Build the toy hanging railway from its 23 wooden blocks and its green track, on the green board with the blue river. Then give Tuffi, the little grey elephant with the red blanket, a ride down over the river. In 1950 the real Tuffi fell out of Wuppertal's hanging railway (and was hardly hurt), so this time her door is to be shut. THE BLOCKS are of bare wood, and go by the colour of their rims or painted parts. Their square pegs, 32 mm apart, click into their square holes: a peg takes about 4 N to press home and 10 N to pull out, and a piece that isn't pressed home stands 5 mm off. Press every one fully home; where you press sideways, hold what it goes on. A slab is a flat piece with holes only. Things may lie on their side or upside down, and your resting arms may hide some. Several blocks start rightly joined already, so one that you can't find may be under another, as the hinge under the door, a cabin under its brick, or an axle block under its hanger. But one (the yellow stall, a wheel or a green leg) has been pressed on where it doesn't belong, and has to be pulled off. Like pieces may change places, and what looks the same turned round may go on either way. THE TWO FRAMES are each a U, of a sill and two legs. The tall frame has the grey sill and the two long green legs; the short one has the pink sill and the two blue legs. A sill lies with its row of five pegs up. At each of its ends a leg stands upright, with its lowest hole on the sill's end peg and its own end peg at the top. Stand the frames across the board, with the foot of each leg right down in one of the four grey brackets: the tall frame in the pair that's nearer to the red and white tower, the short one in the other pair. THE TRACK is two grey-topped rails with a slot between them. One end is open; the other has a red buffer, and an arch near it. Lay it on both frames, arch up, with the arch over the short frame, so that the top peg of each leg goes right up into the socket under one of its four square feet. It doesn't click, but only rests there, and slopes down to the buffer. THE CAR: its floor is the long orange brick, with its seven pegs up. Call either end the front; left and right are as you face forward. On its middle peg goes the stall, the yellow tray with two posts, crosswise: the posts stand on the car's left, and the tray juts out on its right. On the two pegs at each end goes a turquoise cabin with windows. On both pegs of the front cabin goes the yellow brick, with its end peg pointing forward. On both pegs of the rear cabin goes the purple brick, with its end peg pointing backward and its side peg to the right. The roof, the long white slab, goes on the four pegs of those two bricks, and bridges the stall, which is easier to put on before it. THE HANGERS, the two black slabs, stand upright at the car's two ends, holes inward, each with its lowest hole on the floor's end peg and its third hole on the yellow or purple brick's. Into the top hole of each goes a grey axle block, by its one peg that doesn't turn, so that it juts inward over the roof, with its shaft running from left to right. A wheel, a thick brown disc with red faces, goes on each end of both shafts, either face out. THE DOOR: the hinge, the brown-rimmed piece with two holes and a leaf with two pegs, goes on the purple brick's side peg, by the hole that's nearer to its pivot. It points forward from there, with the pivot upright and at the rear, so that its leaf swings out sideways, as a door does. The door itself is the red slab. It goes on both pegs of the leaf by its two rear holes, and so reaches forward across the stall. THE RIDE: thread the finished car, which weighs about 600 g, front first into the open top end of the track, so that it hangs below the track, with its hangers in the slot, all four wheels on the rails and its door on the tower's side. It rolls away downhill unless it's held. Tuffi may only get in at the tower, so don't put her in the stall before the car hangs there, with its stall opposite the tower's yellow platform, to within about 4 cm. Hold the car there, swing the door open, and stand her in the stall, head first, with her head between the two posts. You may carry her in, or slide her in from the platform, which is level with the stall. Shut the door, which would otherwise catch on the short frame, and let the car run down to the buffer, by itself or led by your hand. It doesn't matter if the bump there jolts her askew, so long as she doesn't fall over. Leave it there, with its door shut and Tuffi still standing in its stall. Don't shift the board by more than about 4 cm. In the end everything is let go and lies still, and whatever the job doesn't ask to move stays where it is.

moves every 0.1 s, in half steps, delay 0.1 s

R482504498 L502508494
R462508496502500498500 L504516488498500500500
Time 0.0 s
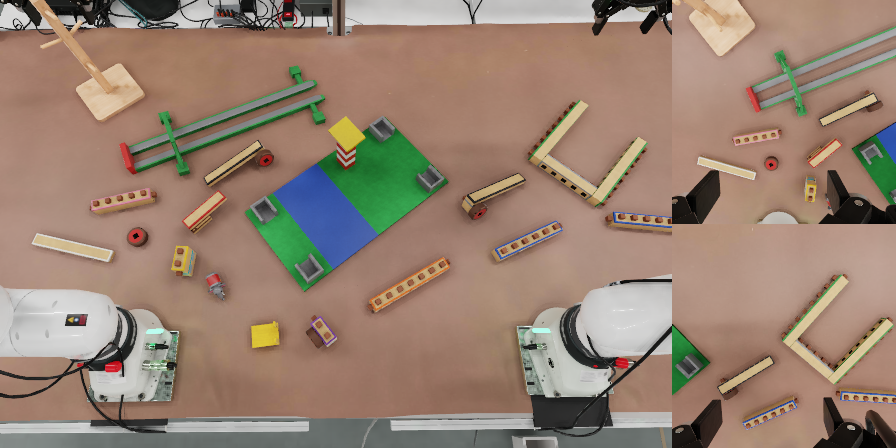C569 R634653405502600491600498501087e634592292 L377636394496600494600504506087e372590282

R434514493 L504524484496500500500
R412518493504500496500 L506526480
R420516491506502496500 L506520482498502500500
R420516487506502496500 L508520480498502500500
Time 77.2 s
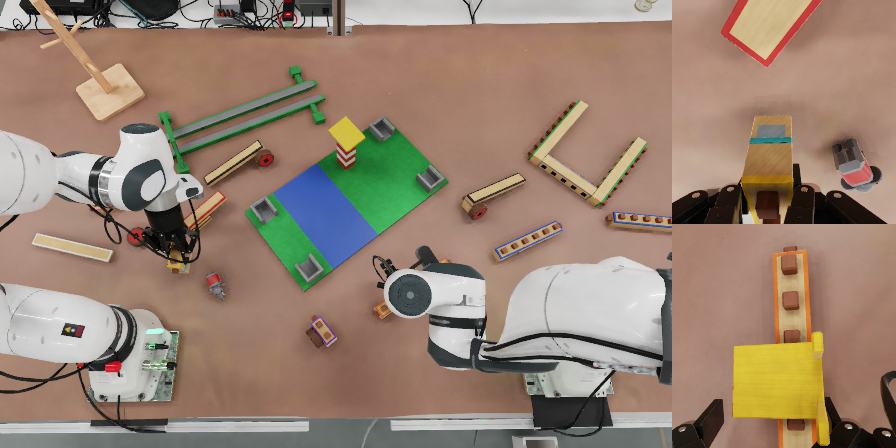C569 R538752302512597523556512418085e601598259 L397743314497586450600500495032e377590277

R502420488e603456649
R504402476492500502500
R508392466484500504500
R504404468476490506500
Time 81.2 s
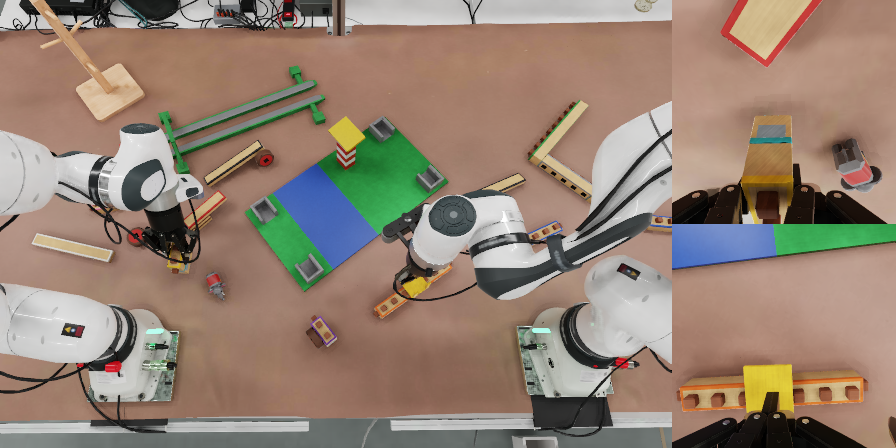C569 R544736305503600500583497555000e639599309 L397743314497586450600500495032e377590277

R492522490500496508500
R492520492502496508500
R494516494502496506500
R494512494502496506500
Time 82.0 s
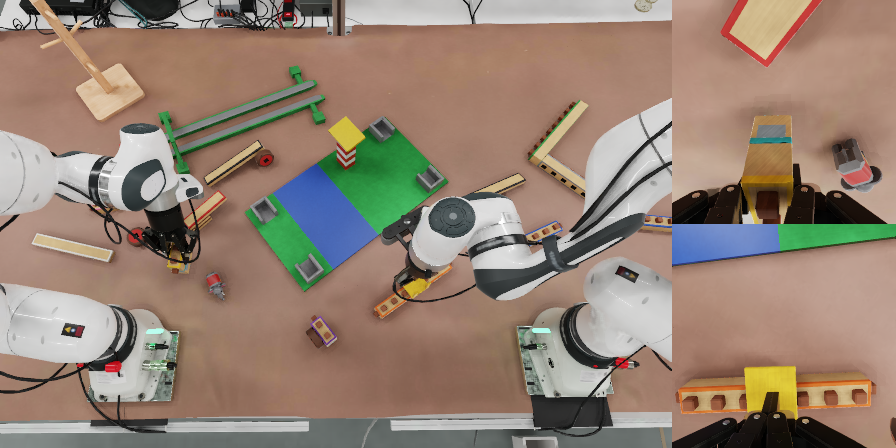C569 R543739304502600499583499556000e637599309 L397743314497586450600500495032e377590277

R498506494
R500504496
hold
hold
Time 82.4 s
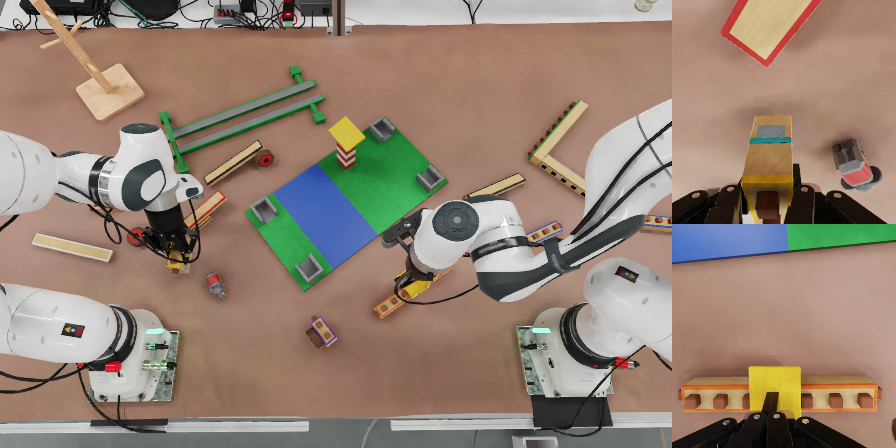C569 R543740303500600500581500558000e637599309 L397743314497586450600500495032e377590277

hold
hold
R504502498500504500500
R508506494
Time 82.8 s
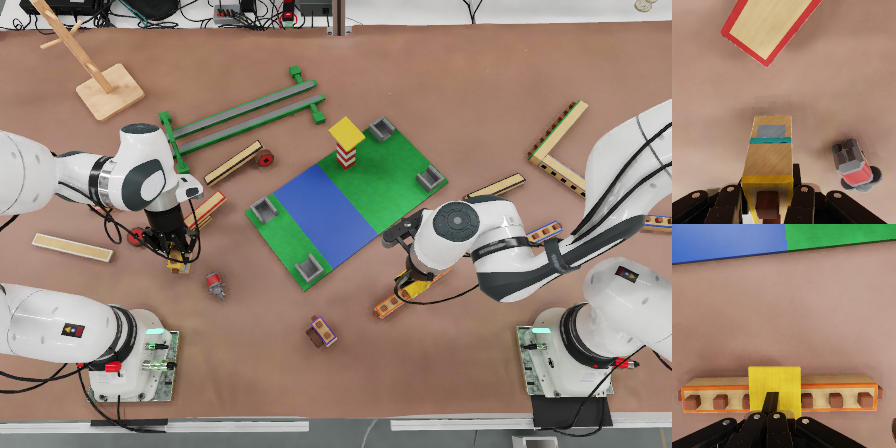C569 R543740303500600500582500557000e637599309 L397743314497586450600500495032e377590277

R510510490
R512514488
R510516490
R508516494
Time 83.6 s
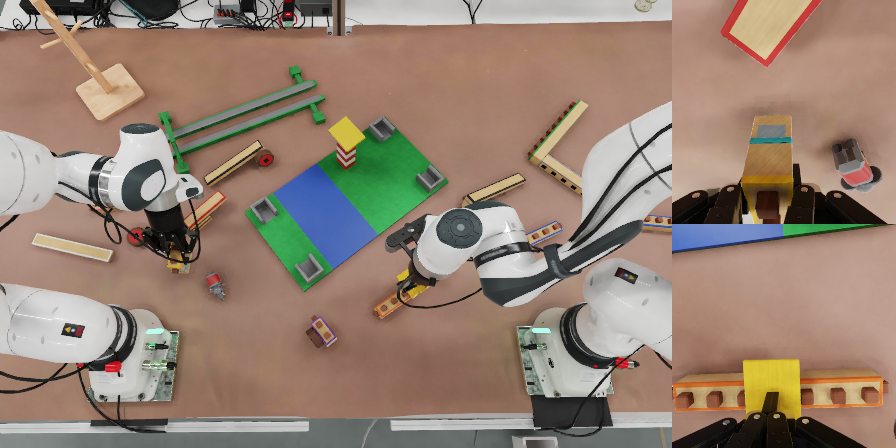C569 R545743301499600500583501556000e635598308 L397743314497586450600500495032e377590277

R500516500
R500518500
R500522500
R502522500
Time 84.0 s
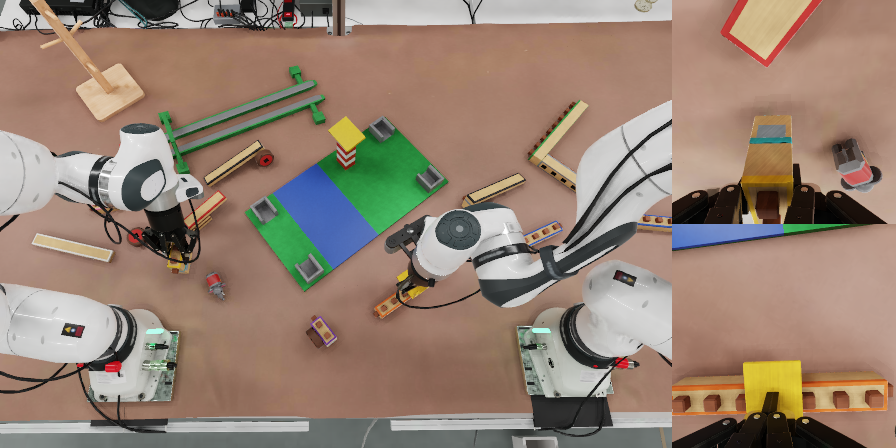C569 R544745301499600500583501556000e633598308 L397743314497586450600500495032e377590277

R500500500
hold
R502494500
R504496498
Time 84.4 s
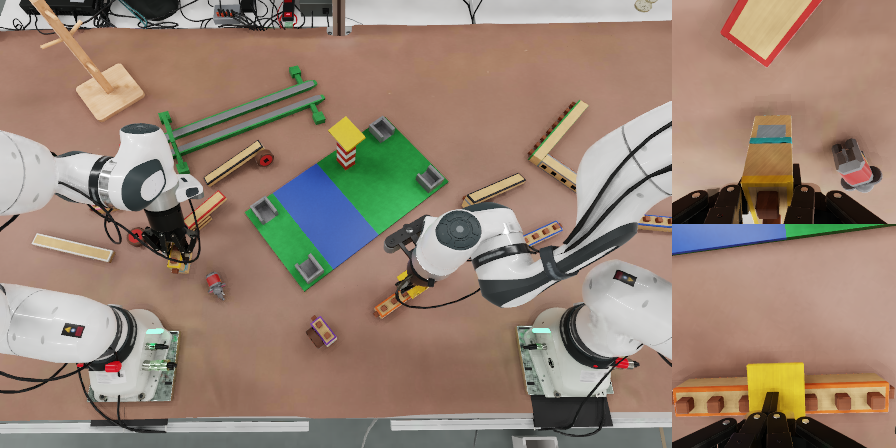C569 R544744302498600500583501556000e633598307 L397743314497586450600500495032e377590277

R506498498e508502506
R506498498
R510498498
R514498496498498494500
R516500494498498494500
R516502492498498494500
R514504490
R512506490
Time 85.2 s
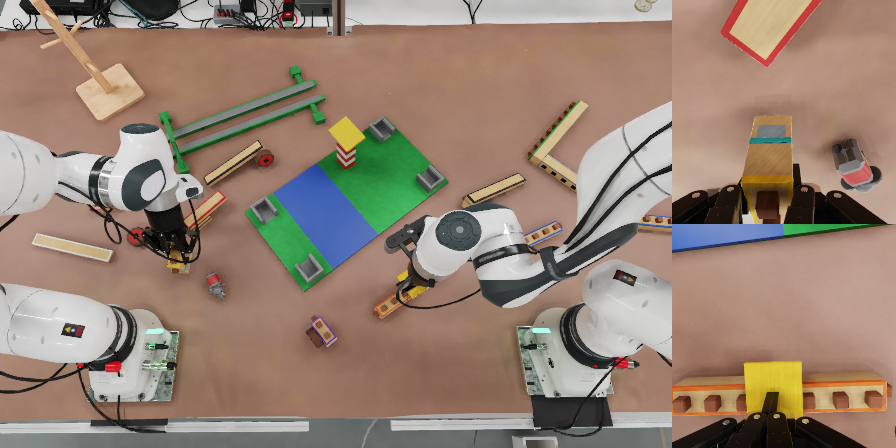C569 R544744301499600500583501556000e633598307 L397743314497586450600500495032e377590277

R510506492
R510508494
R508510496
R508512494
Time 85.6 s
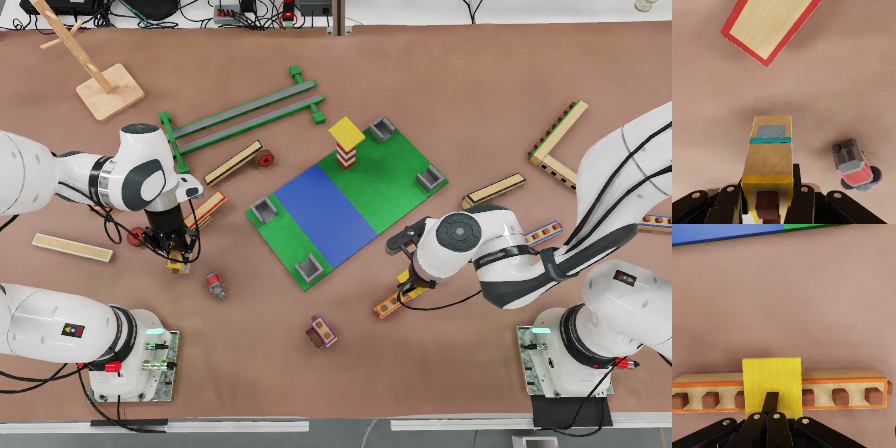C569 R545745301500600500583500556000e633598307 L397743314497586450600500495032e377590277

R508514494
R508518494
R508518494
R508520494
R508520494
R508520494
R508514496
R506506498
R506506498
R506506498
R506506496
R506506496
R506506496
R506506496
R506506496
R506506496
R506506496
R506506496
R506506496
R506506496
R506506496
R506498498
R506490498
R506468500
R504446502
R502414504
R496388502494500500500
R492368500490502504522
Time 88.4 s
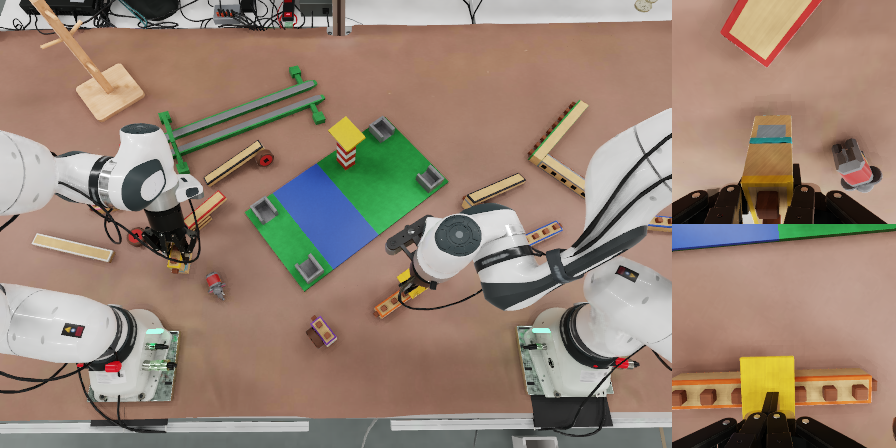C569 R546740302502600505582495558000e637597306 L397743314497586450600500495032e377590277

R490356496486504504522
R496386492484504504520
R502422488484502504507e580534529
R508456486486500502500e554524519
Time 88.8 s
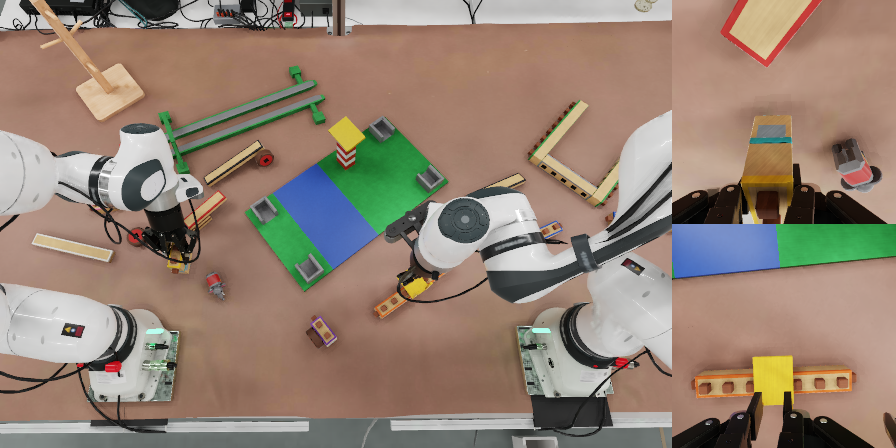C569 R543725304501600505583496556022e649600310 L397743314497586450600500495032e377590277

R512474486488498500500
R514480486490496498500
R514480486490496498500
R510480490492496500500
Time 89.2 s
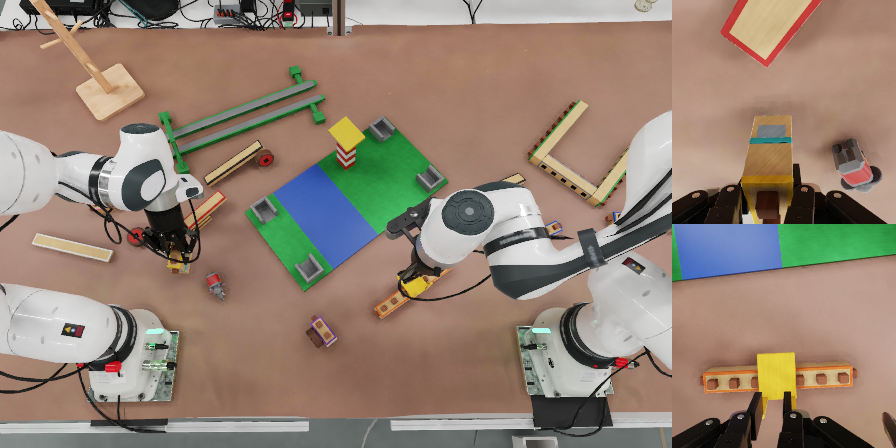C569 R544723303501600503583498556022e652602311 L397743314497586450600500495032e377590277

R506482494492498502500
R502488496
R502494496
hold
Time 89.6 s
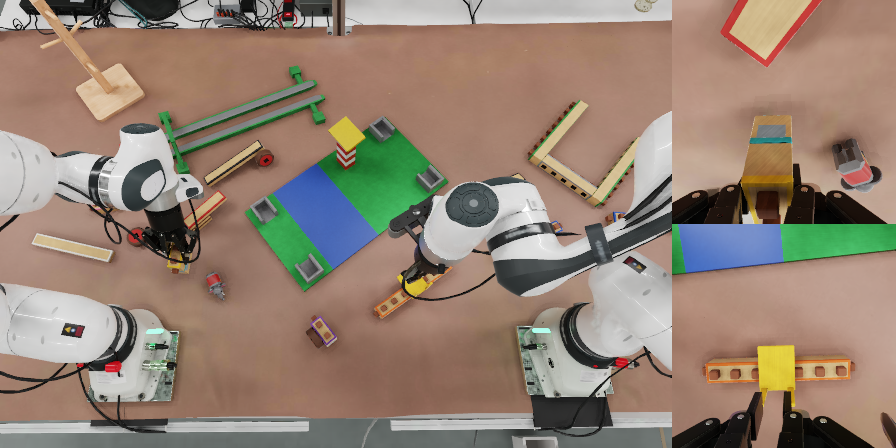C569 R545721303501600500582500557022e655603312 L397743314497586450600500495032e377590277

R500504498
R500506498
R502508500
R500508500
R500506502
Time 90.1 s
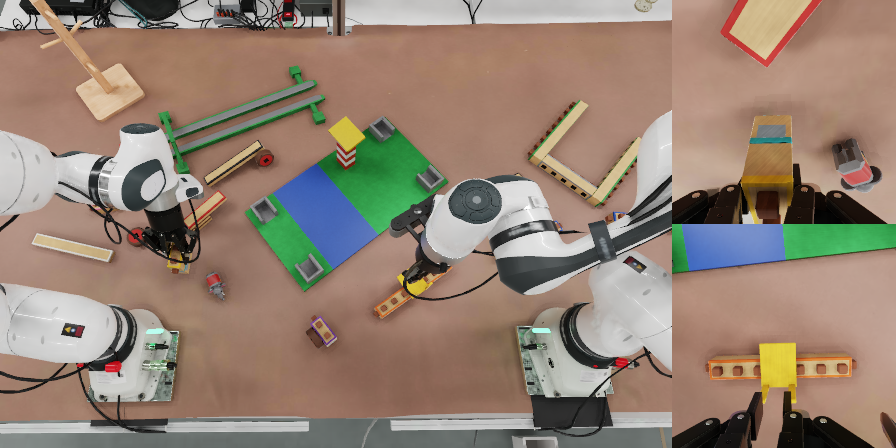C569 R545720302500600498582501557022e656604313 L397743314497586450600500495032e377590277

R498504504
R496504504
R496504504
R496502510e490492494
R496496526506504498500e490488486
R495488552508510496500e490482476
R497476586512516496500e488474462
R503464622516524492500e485466446
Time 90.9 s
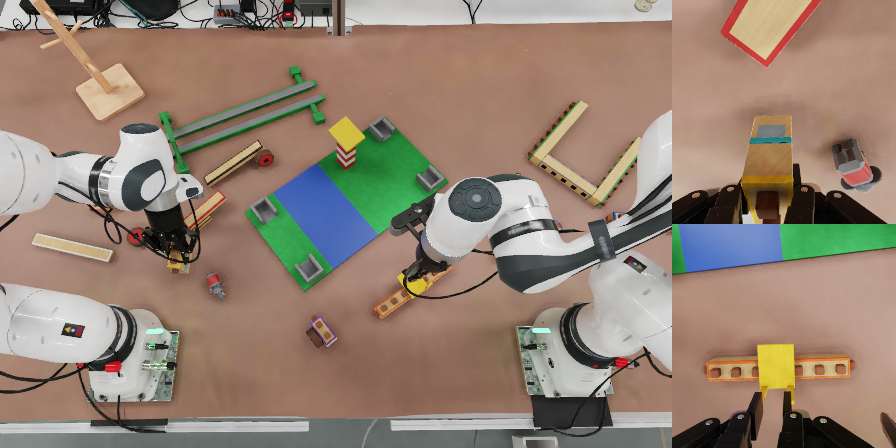C569 R545720304500600499583501555022e656604312 L397743314497586450600500495032e377590277

R510452650520530488500e479458432
R520440670524532484500e469452420
R530430684526536482500e455448412
R542422692526540480500e439446405
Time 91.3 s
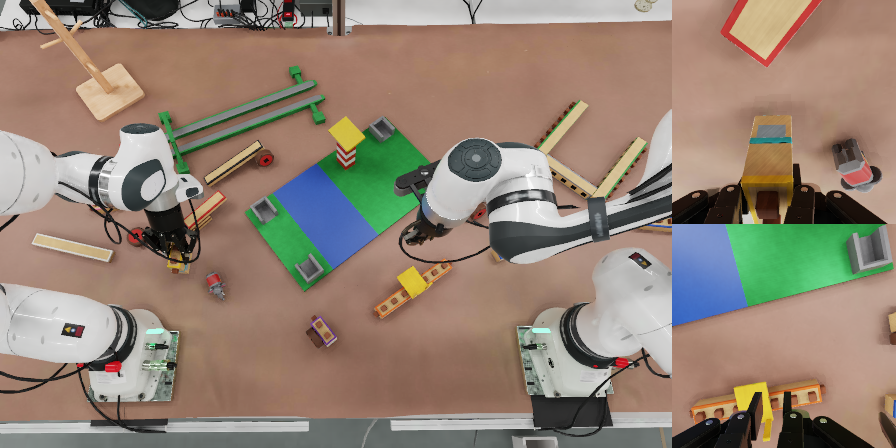C569 R547714324503600504591496542022e657601305 L397743314497586450600500495032e377590277

R554414697524542476500e423448405
R566410697522544474500e405450409
R576408693520546470500e389456419
R582410685518546470500e373464433
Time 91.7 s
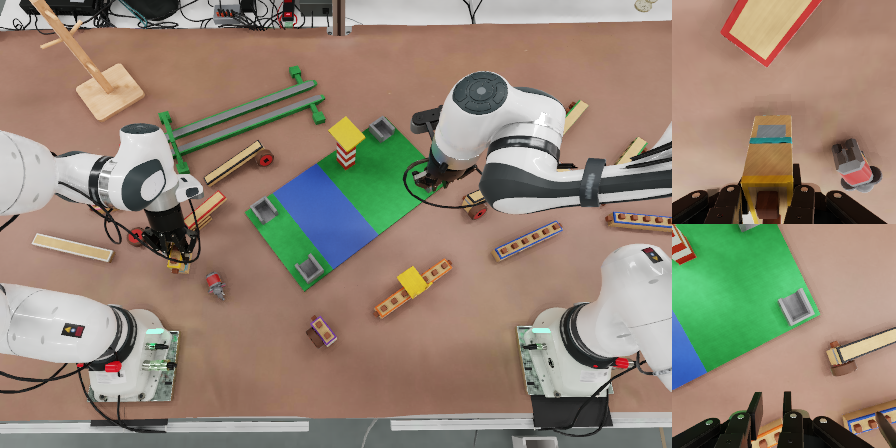C569 R556701351512599512597486520022e652595294 L397743314497586450600500495032e377590277

R586414675514546468500e358474451
R590424665508546468500e348486470
R592438653502546468500e342498496
R591454645496544470500e340512524
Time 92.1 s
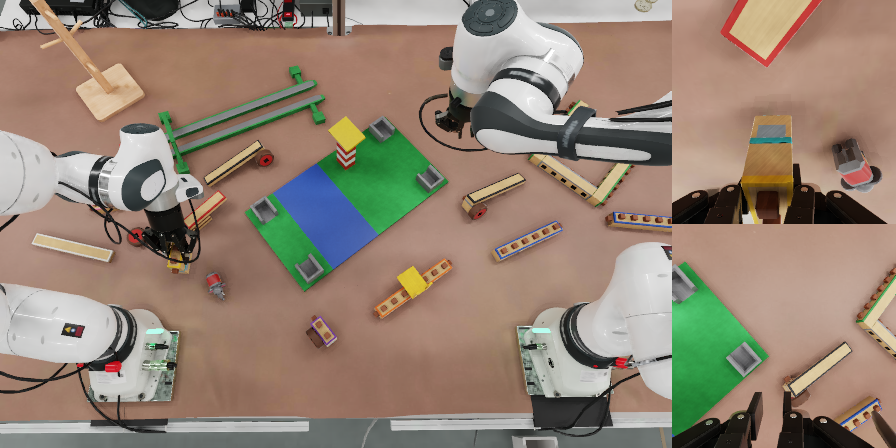C569 R570688376525596513597475495022e638591287 L397743314497586450600500495032e377590277

R591472637490544472500e345526552
R589492629484542476500e357542581
R589512623478540480500e375556607
R589534615472538486500e397568629
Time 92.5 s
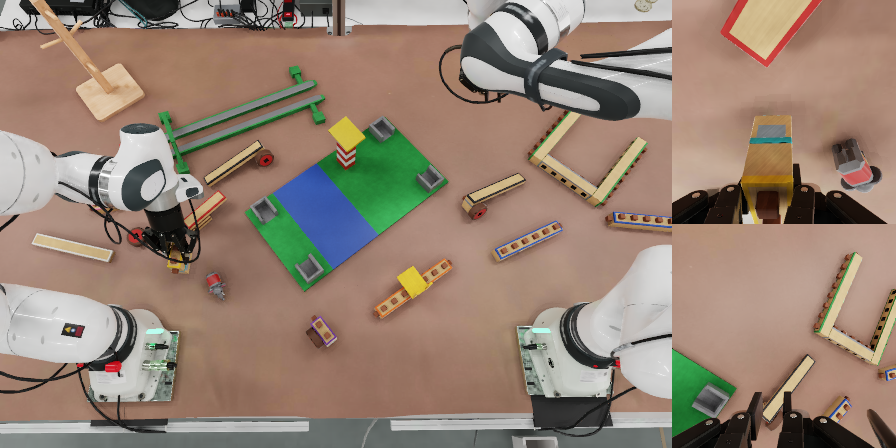C569 R585684394536593501590465475022e622593291 L397743314497586450600500495032e377590277

R593552609468538494500e423582647
R597570601464536502500e452592658
R601582593462534508500e482602664
R603590583462532516500e510610664
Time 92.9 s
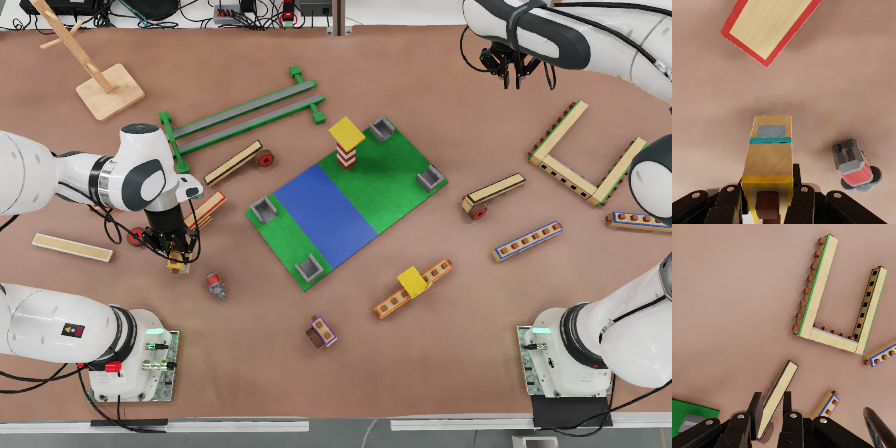C569 R601691407536591480584459464022e613602309 L397743314497586450600500495032e377590277

R603594575462532522500e538618658
R605596565464532528500e563622649
R607594555468532534500e585626635
R608590547472530538500e601626617
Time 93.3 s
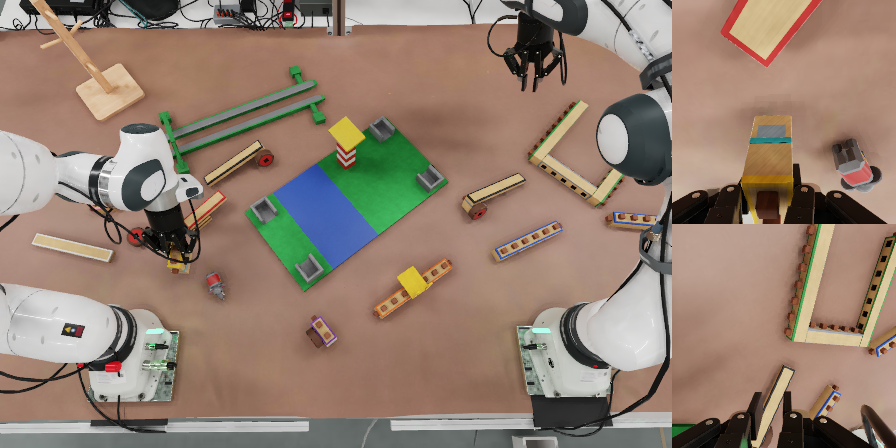C569 R618706415520588458582461457022e618616329 L397743314497586450600500495032e377590277

R608582537474530542500e611626599
R606572529478528544500e619626583
R602564525484528546500e619622565
R598556519488526546500e618618549
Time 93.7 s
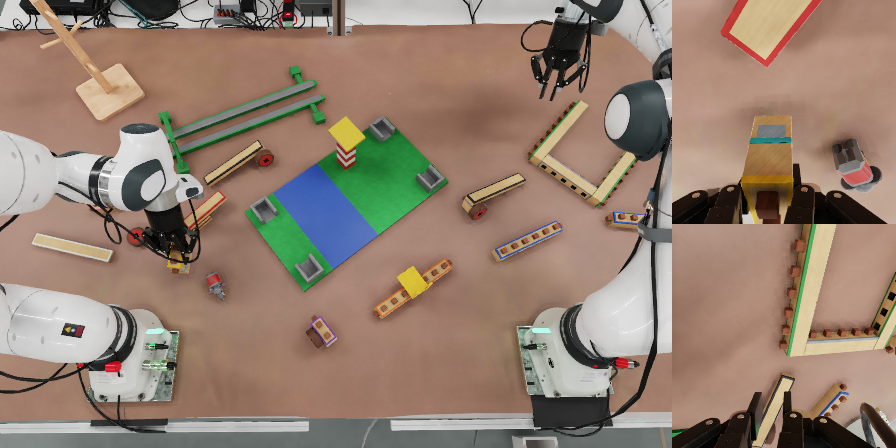C569 R635718419493583445581473449022e634631342 L397743314497586450600500495032e377590277

R592546515492524544500e612612533
R586538511496522540500e604604523
R576530509498520536500e594594513
R566522505500518532500e580584505
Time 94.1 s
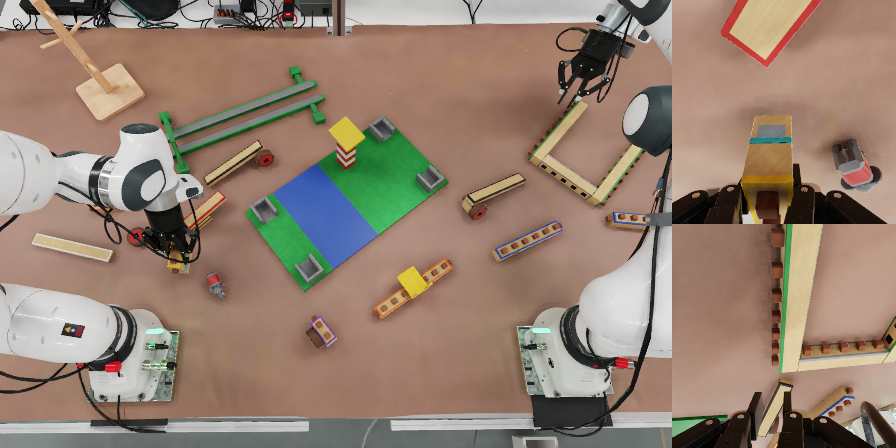C569 R652726419466576444578489438022e651644346 L397743314497586450600500495032e377590277

R554516505502514526500e566572503
R540512504502510520500e548558500
R524506504502506514500e532546500
R510502504500504508500e516534502
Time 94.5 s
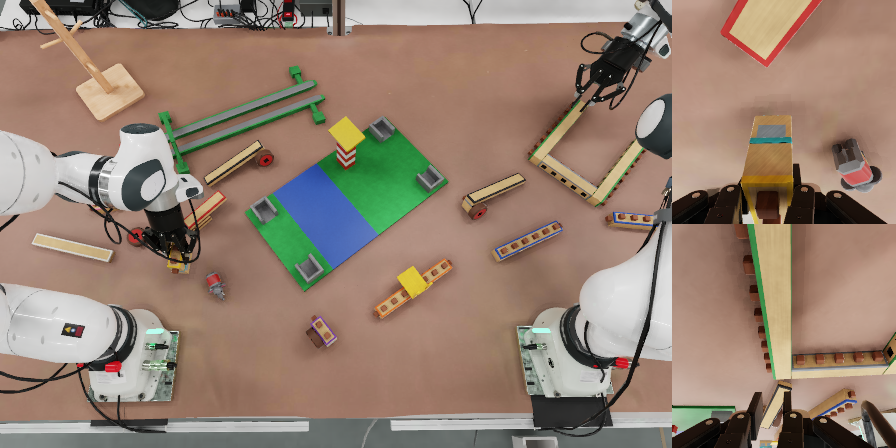C569 R659729418455572447574498433022e660651346 L397743314497586450600500495032e377590277

R502500506
R498500504
hold
hold
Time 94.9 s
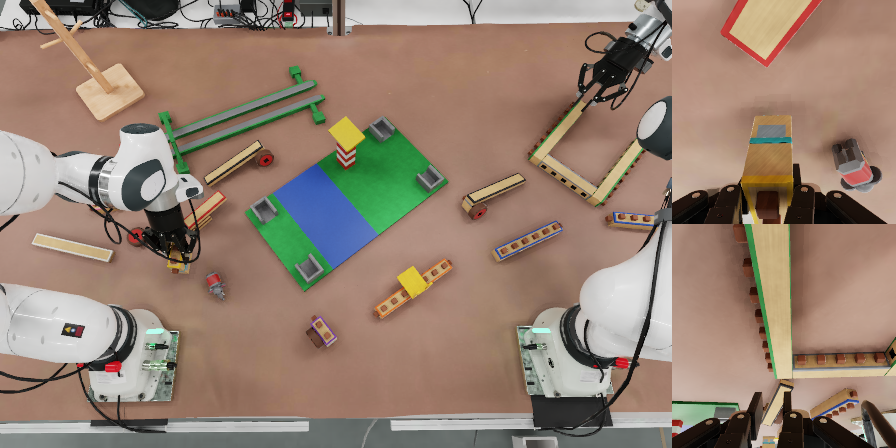C569 R660728419452571448574500432022e661653346 L397743314497586450600500495032e377590277

hold
R502504502
R502504502
hold
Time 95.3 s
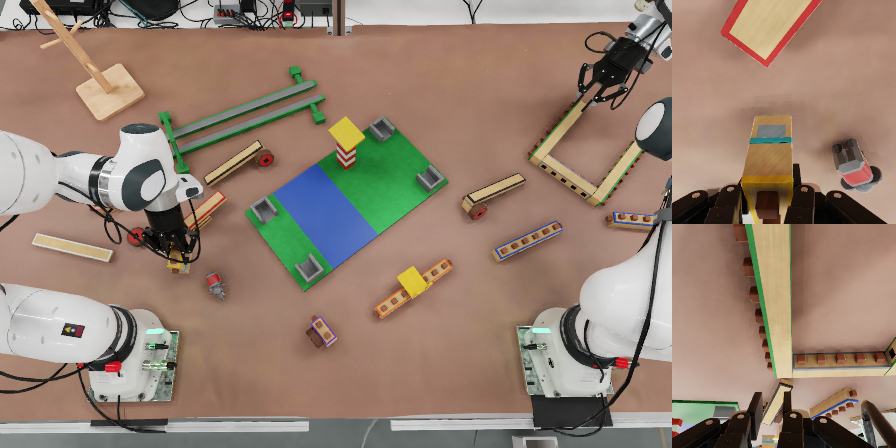C569 R660729419452571448574500433022e661654346 L397743314497586450600500495032e377590277

hold
hold
R500496500
R500496500
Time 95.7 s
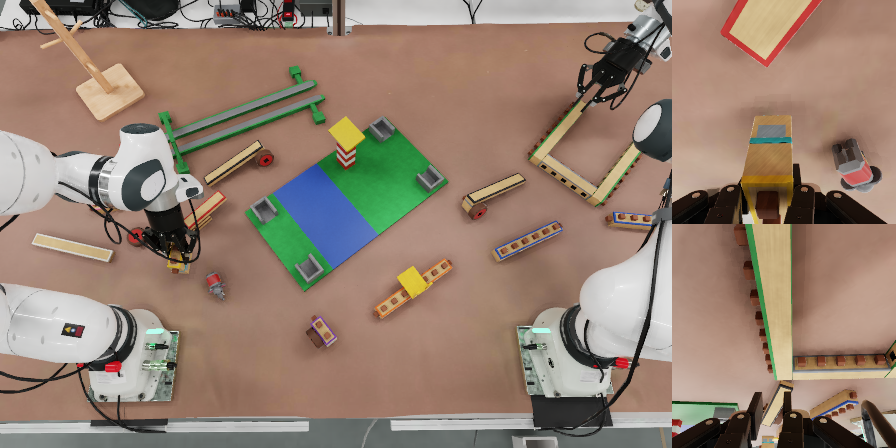C569 R660729419452571448574500433022e661655347 L397743314497586450600500495032e377590277

hold
hold
hold
hold
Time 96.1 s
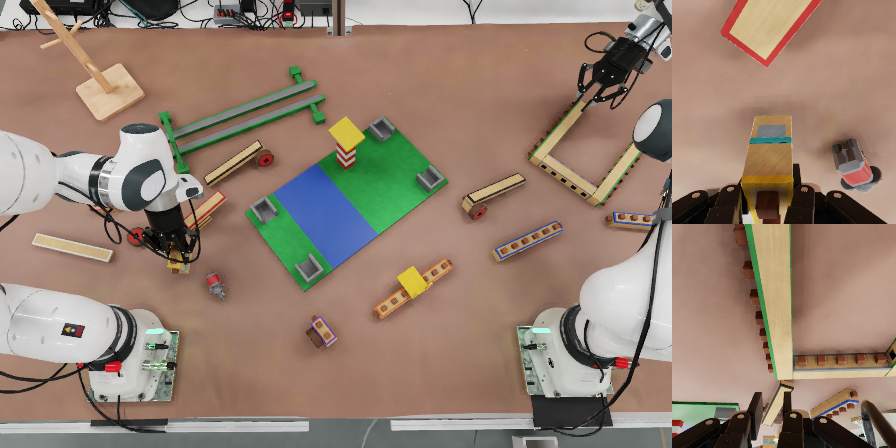C569 R660729419452571448574500432022e661655347 L397743314497586450600500495032e377590277

L500480500
L500462500
L526446498500508496490
L554436497498514494490
L558444499500514492490
L574456495498516492490
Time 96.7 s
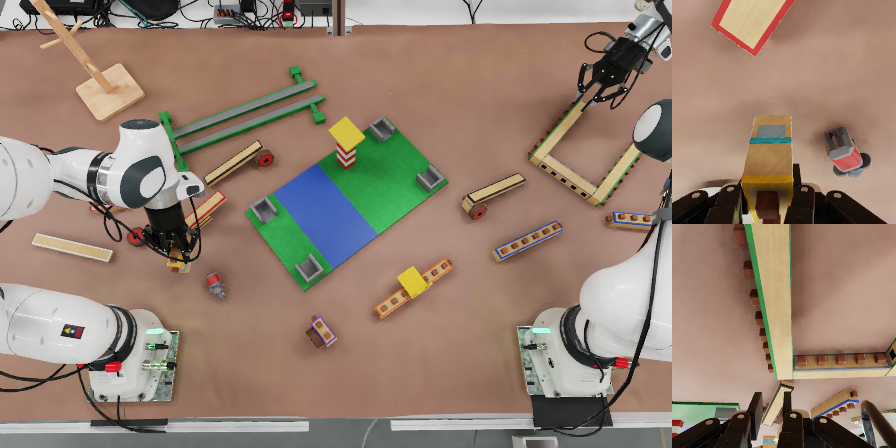C569 R660729419452571448573500432022e661655347 L400738314497586450600499492032e377589273

L582470493498518492490
L592476489496520492490
L576482493496518494490
L580484491494518494490
